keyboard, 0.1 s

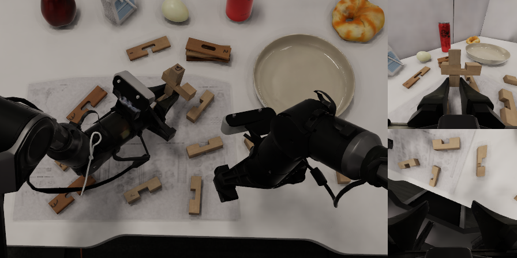R 100 743 192, -20 97 -11, 93 22 29, 90. L -38 800 390, 64 36 68, 73 -1 -68, 19. Camera 859, 1 93 37, 100 -1 0

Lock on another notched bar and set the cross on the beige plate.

R> a5 f3 i1 q4 L> x13
